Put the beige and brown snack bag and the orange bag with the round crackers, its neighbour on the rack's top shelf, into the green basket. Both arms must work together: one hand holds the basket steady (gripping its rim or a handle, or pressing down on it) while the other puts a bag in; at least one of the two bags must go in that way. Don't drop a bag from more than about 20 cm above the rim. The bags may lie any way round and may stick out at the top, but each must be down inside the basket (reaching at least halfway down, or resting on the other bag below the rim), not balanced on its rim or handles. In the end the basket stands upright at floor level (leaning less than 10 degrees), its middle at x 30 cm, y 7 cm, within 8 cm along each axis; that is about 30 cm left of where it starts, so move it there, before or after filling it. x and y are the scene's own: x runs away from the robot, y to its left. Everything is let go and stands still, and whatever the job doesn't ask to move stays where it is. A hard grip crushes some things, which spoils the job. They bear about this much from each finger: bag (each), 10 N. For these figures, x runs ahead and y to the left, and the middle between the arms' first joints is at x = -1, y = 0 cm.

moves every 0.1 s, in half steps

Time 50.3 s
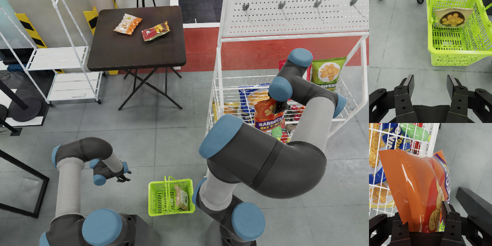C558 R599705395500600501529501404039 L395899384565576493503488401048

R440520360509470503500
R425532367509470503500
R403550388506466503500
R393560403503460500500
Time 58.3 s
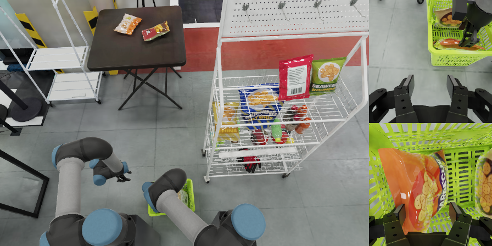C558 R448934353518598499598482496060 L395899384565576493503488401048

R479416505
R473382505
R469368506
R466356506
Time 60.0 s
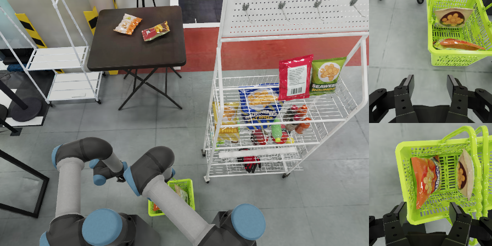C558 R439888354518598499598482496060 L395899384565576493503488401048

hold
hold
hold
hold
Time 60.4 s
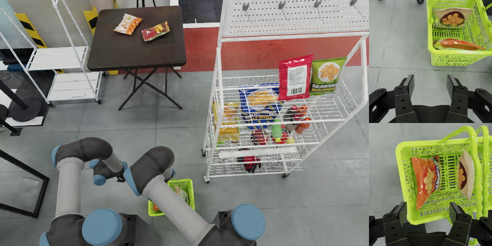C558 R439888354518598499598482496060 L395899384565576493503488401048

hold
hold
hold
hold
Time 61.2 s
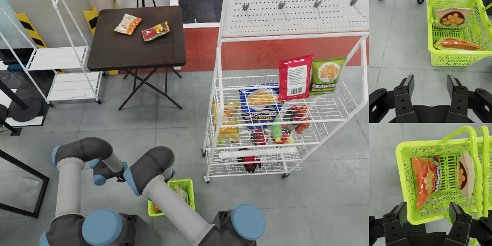C558 R439888354517598499598482496060 L395899384565576493503488401048

done
